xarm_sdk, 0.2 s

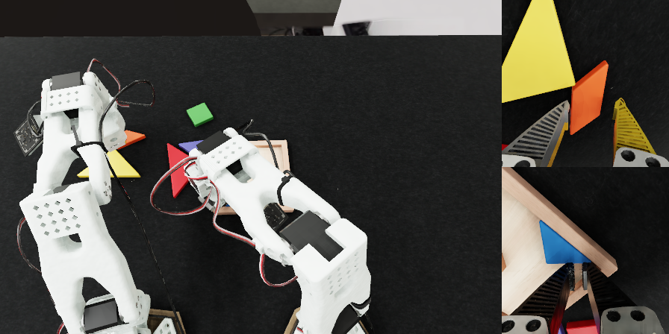R 177 28 18, 0 0 -100, -73 68 0, 0. L 293 194 30, 16 4 -99, 84 52 16, 28. Camera 31 -8 455, 43 -3 -90, -1 -100 2
right.set_servo_cartesian([177.2, 28.0, 18.0, 179.7, 0.1, -133.0])
right.set_gripper_position(0)
left.set_servo_cartesian([293.3, 194.4, 29.9, 171.0, 2.7, 121.0])
left.set_gripper_position(215)

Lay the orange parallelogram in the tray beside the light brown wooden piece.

right.set_servo_cartesian([177.2, 28.0, 17.7, 179.7, 0.1, -132.9])
left.set_servo_cartesian([293.3, 193.5, 28.8, 171.1, 2.6, 120.0])
left.set_gripper_position(224)
